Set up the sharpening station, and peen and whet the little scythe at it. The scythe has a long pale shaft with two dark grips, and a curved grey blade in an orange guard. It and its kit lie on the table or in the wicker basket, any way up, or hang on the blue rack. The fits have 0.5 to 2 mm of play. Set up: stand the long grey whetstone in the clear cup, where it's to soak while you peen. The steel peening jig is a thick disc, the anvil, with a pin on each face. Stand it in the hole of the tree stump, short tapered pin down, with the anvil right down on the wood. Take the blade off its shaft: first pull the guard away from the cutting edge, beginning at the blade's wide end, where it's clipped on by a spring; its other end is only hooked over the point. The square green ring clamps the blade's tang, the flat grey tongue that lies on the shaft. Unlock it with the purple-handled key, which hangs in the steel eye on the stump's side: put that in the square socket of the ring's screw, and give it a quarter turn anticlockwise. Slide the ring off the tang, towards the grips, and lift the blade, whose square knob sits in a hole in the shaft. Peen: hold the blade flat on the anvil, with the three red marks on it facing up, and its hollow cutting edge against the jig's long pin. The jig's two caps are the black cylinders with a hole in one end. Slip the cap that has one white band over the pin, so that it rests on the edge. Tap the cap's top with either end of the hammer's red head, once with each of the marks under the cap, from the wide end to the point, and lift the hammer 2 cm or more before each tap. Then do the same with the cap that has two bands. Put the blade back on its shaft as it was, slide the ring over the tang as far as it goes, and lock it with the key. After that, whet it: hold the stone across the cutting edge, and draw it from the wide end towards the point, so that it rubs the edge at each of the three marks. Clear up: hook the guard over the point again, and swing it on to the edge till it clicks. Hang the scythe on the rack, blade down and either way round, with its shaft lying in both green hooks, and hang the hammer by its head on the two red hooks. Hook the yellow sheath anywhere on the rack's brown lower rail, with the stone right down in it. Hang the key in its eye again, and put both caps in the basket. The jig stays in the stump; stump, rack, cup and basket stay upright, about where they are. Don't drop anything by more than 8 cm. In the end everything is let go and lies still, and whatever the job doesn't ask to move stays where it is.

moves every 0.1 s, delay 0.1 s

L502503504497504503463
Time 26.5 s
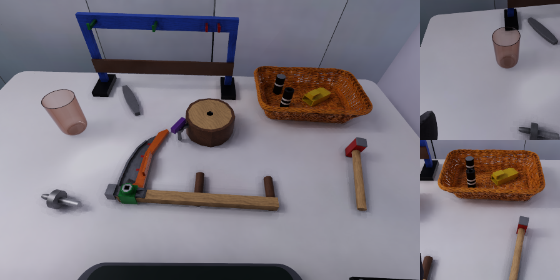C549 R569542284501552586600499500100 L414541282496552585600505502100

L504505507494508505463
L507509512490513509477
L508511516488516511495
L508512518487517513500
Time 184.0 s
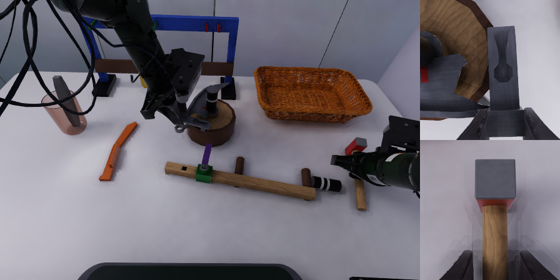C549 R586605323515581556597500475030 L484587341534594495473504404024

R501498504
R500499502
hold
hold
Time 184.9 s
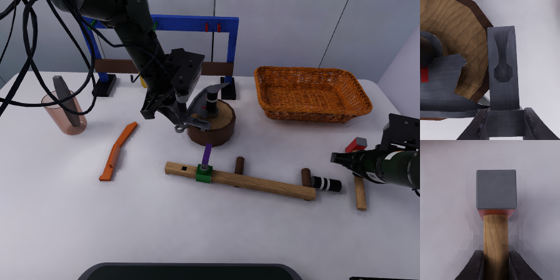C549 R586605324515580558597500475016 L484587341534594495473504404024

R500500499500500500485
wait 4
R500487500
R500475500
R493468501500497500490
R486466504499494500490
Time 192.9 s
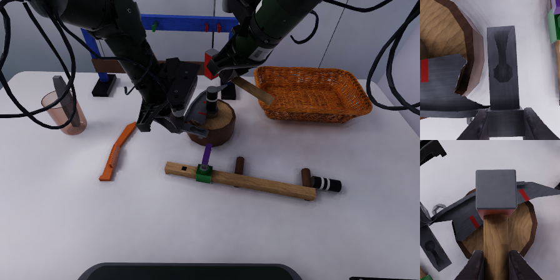C549 R509563346467588535574501568016 L483588336535594500475509404024

L498499487496502500490
L498498488495501501490
L498498488495501501490
L498498488495501501490
L497498488496502501490
L497498488495502501490
L497498488495502501490
L497498489496501501490
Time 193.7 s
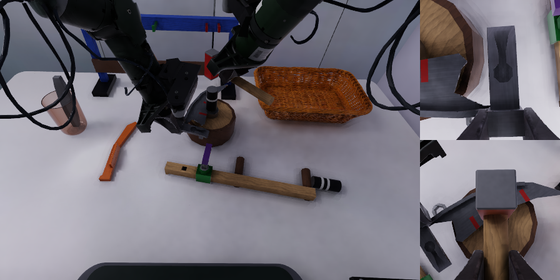C549 R509563346467588535574501568016 L483588336535594500475509404024

L497498489496501500490
L498499491497501500490
L498499494
L499500496
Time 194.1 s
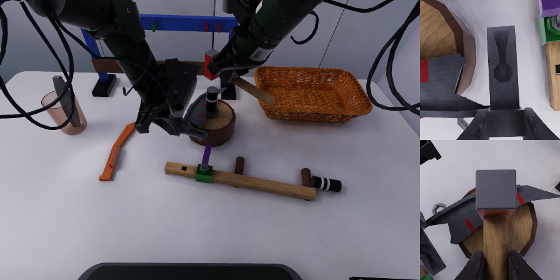C549 R509563346467588535574501568016 L483588334535594497474506404024

L500500498
hold
hold
hold
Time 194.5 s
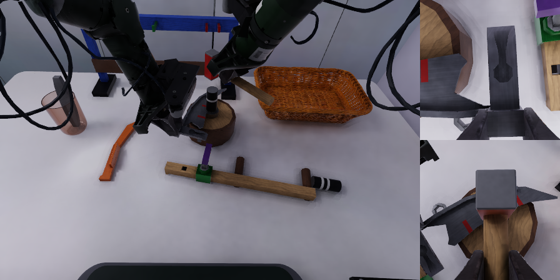C549 R509563346467588535574501568016 L482588333535594496475506403024

hold
L501500499
R499515501
R499530501
R499542502
R498536503
R498529504
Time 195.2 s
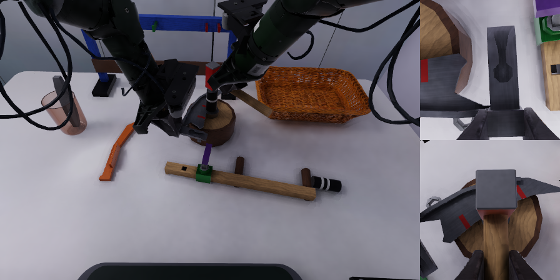C549 R509570345467588535574501568016 L482588333535594496474506403024

R499526503
R501510500
R503494497497500498490
R504481495496500497490
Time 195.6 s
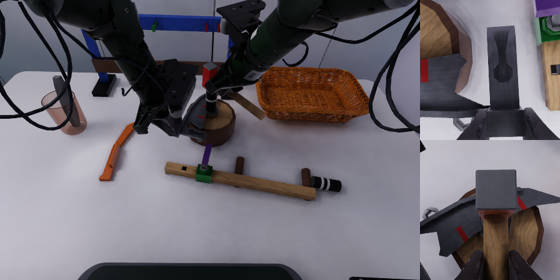C549 R508572347465586538574500567016 L482588333535594496474506403024

R503480496497500498490
R501477500
R499477502
R499484502 L500499499
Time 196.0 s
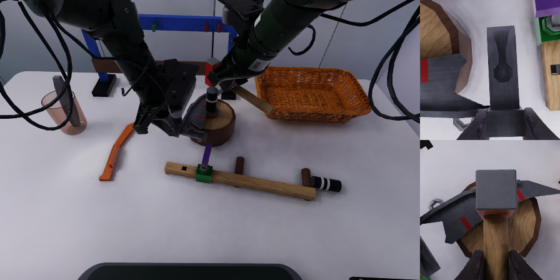C549 R509567345467588534574501567016 L482588333535594496474506403024

R499490502 L499497498
R499494502 L496497494
R499496502 L495497491
R499496503 L493498489
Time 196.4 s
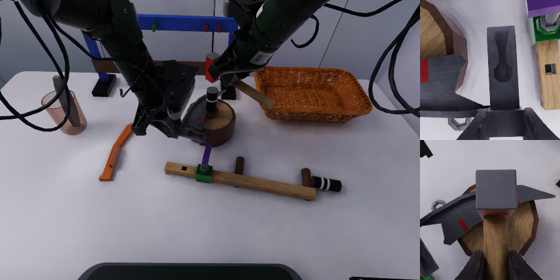C549 R509565345468588534574501567016 L482587331534594495474505404024

R498496503 L493498489
R499497502 L493498490501498500490
L494498491
L496498494
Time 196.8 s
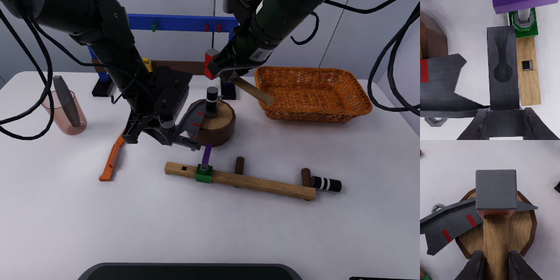C549 R509563346467588535574501567016 L479587326534594495473504404024

L497498495
L497498496
L497498495
L499499498
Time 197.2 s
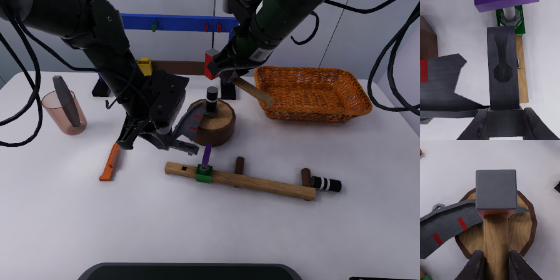C549 R509563346467588535574501567016 L478587324534594495474504404024

L501499500
L502500502
L503501502
L503501502
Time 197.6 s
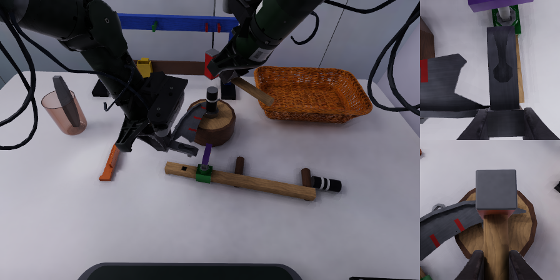C549 R509563346467588535574501567016 L478588323534594496474505403024

L502501502
L502501502
L502500502
L502500502
L502500502
L502501502
L502500502
L502500502
L502500502
L501500502
L501500502
L501500502
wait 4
R500515500
R500530500
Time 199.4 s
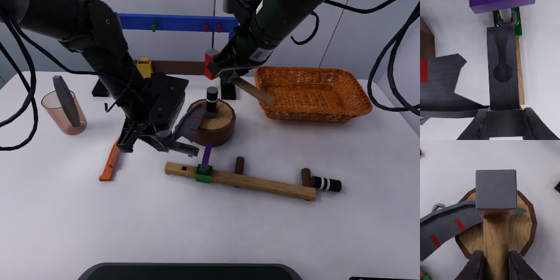C549 R509563346467588535574501567016 L478588323534594496475505403024

R500543500
R500540500
R501533500
R501528501
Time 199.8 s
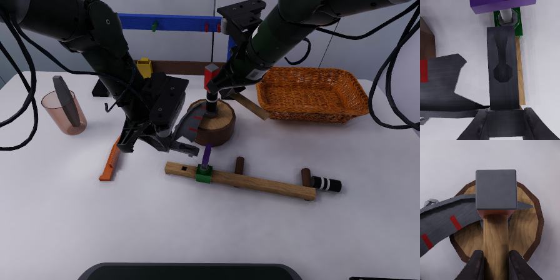C549 R509572346466587536574500568016 L478588323534594496475505403024

R502514498
R504503495496500497490
R506497493495500496490
R505492493496500497490
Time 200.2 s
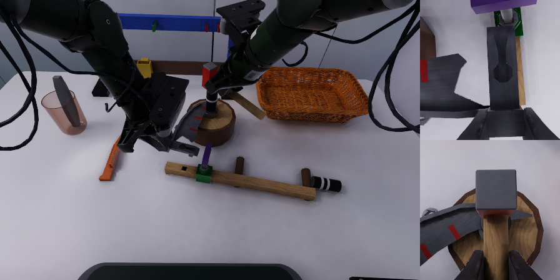C549 R508572347465586538574500567016 L478588323534594496475505403024

R504489495497500498490
R502486497
R501486499
R501487500
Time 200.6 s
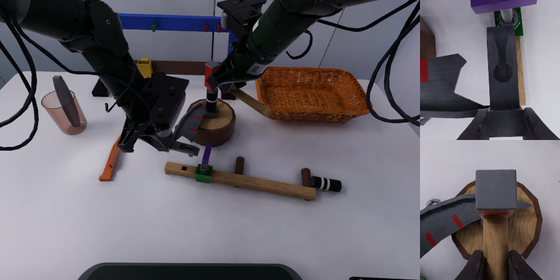C549 R509569346468588534574501567016 L478588323534594496475505403024

R501489500
R501490499
R501489499
R500491500
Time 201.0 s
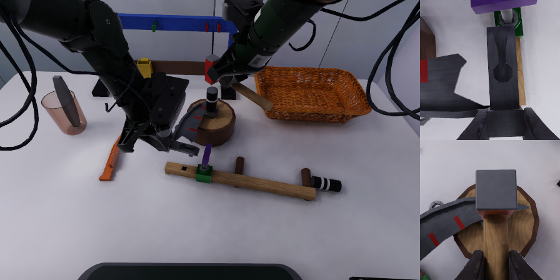C549 R509566346468588534574501567016 L478588323534594496475505403024

R500494500
R501497500
R501498500
R501498500
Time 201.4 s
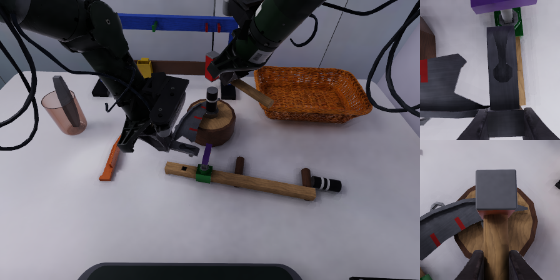C549 R509564346468588534574501567016 L478588323534594496475505403024

R500498500
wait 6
R514506497502502498490
R528512495505505495490
R525512495504504496490
R529514497505505495490
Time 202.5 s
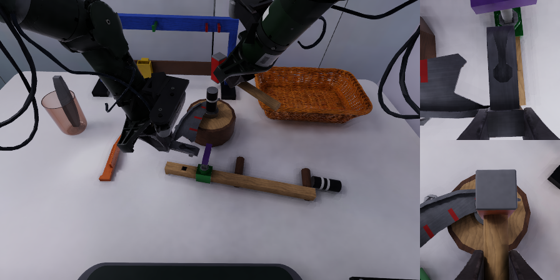C549 R514565344471588537575497566016 L478588323534594496475505403024

R533515497506506495490
R538517496507507495490
R541519496506507495490
R541519495506507496490
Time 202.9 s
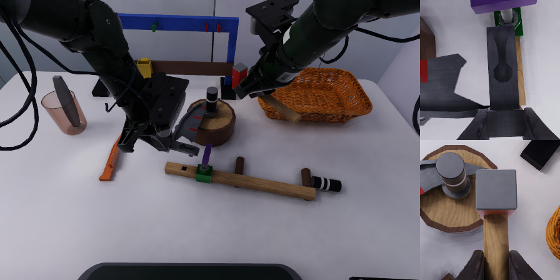C549 R525570343479588544579489560016 L478588323534594496475505403024

R541518495506507497490
R541518495506507497490
R540518494505507498490
R539518494505506498490
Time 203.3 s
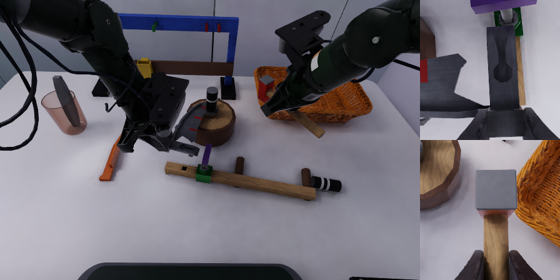C549 R539575340487586550583482553016 L478588323534594496475505403024

R539518493504507500490
R539519493503508501490
R539519492503508501490
R539518492502509502490
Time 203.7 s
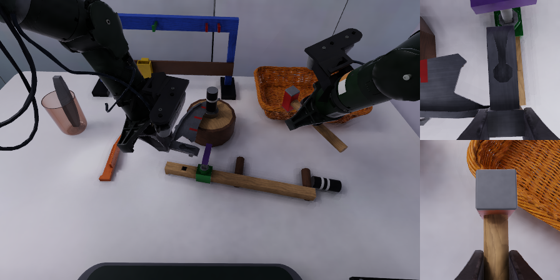C549 R552580338493584554587479544016 L478588323534594496475505403024

R538518492501509503490
R538518492501510503490
R538519491500510505490
R538520490500511506490
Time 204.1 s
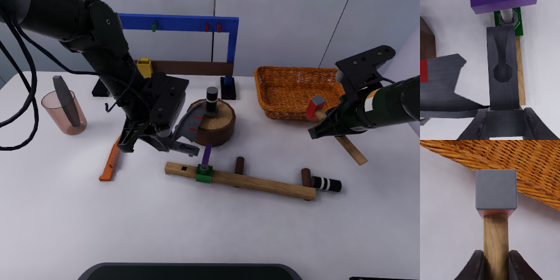C549 R566585336498582557592480533016 L478588323534594496475505403024

R537522489499511507490
R536524488498512508490
R535524488497512509490
R531522488497511509490
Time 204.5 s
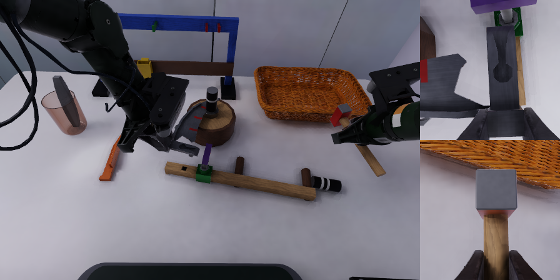C549 R580589334502582558597485518016 L478588323534594496475505403024

R529522488498511511490
R526521488498510511490
R522520489499509510490
R514516491499507509490
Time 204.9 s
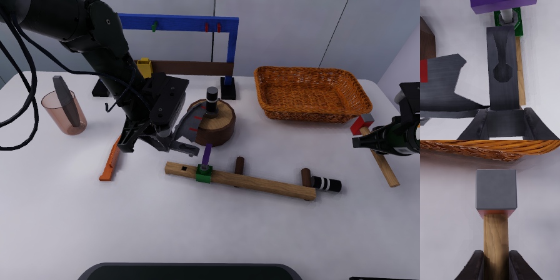C549 R592594331502582557600494505016 L478588323534594496475505403024

R505511494499503506490
R499508496499501504490
R496506498
R496505498
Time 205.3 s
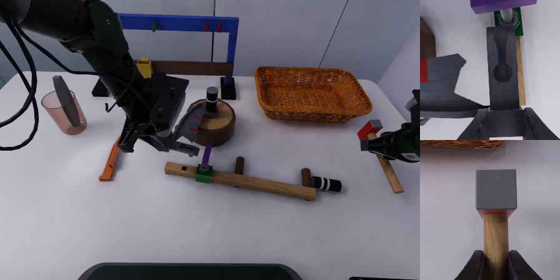C549 R595596330502582557600498500016 L478588323534594496475505403024

R496505498
R496505498
R497511499
R498514499
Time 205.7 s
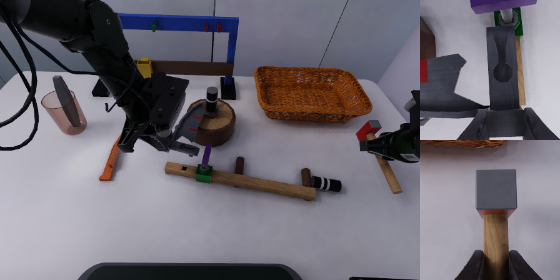C549 R594597330500583556600499500016 L478588323534594496475505403024

R499515498
R499510498
R499509497
R499509497
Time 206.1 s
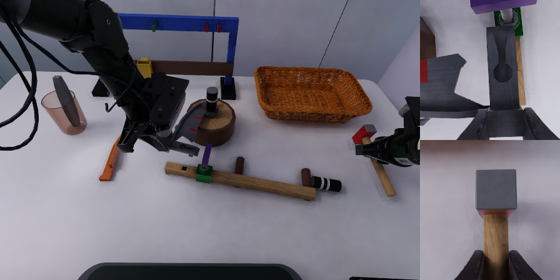C549 R594601330500583556600500501016 L478588323534594496475505403024

R498508497
R498508497
R498508496
R498508496
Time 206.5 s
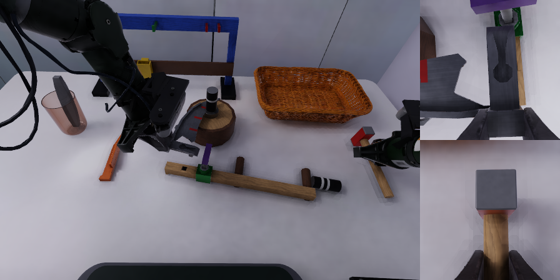C549 R594603330500583556600500500016 L478588323534594496475505403024

R498508496
R499506497
R499504497
R498503497499500500514
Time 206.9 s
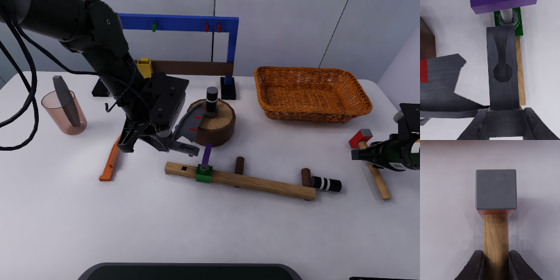C549 R594604330499583556600500501016 L478588323534594496475505403024

R498502497499500500514
R498502497499500500512
R498502496
R498502497
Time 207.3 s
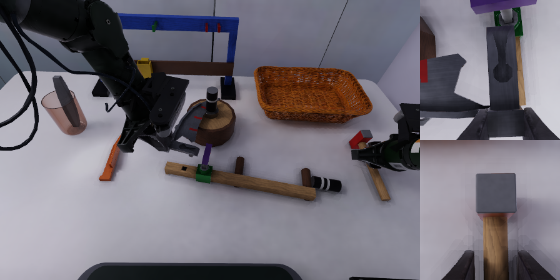C549 R594604330500582557600500500028 L478588323534594496475505403024

R499502498
R499501498
hold
hold
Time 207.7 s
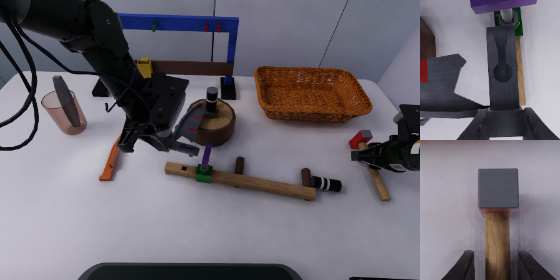C549 R594605330500583556600500500029 L478588323534594496475505403024

hold
hold
R501488493
R501476486
R492468484500497498539
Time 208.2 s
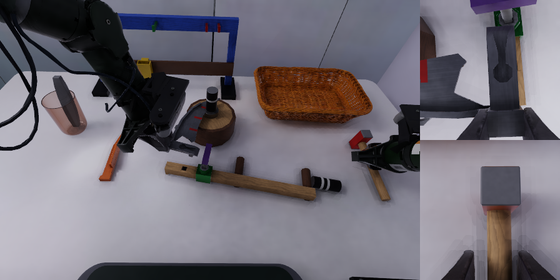C549 R594603329499583556600500501029 L478588323534594496475505403024

R485467485499494495539
R474475495498489491524
R466482503498486489505
R471488506499488490500
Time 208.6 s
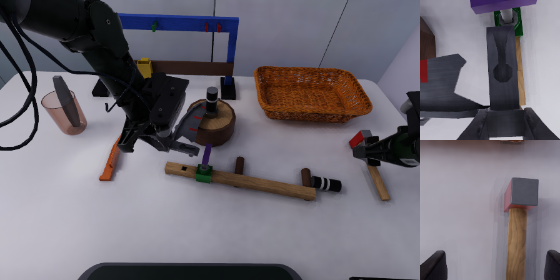C549 R588593326499583556599494510067 L478588323534594496475505403024

R472489508500488491500
R470487511500488490500
R469486512500488490500
R467484515501488491500
